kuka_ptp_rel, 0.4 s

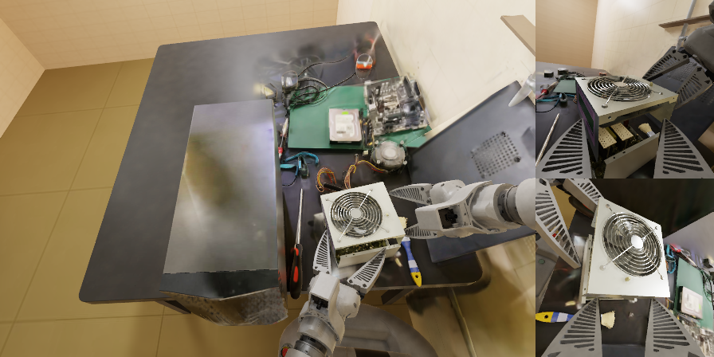R joints 70 19 174 -106 94 36 5, 576 -24 151, 36 39 -85, 84 25 47, 82. L joints 104 6 4 -138 -12 29 -10, 505 77 121, 90 -38 -23, -34 -92 21, 120. Camera 258 188 768, 54 14 -83, 10 -99 -10

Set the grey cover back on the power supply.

R: PTP_REL {A1 0.06, A2 0.22, A3 0.10, A4 -0.19, A5 0.14, A6 -0.29, A7 -0.17}
R: GRIP(81.3)
L: PTP_REL {A1 0.10, A2 0.12, A3 -0.31, A4 0.19, A5 -0.30, A6 -0.34, A7 -0.48}
L: GRIP(119.9)
